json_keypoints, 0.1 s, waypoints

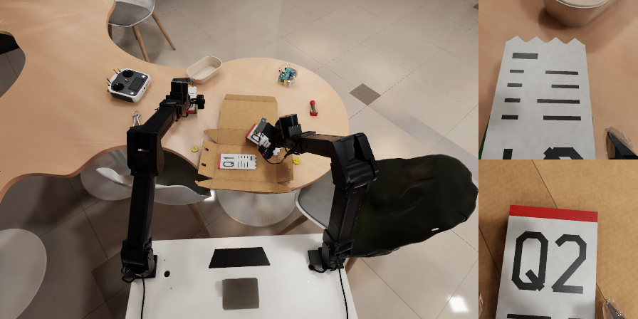R 463 -130 45, 57 42 -71, 76 -59 27, 82. L 674 200 62, 78 -2 -63, -2 -100 1, 87. Camera -145 12 875, 53 -3 -85, -5 -100 1
{"right": {"points": [394.7, -180.3, 129.3, 424.6, -100.3, 30.9, 502.1, -160.0, 58.4]}, "left": {"points": [580.9, 202.5, 137.6, 672.9, 146.2, 62.4, 675.3, 253.6, 61.8]}}

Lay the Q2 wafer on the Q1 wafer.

{"right": {"points": [400.6, -181.6, 120.1, 431.1, -102.1, 21.1, 508.9, -163.7, 49.4]}, "left": {"points": [580.8, 202.4, 137.0, 672.9, 146.1, 61.9, 675.3, 253.8, 61.4]}}
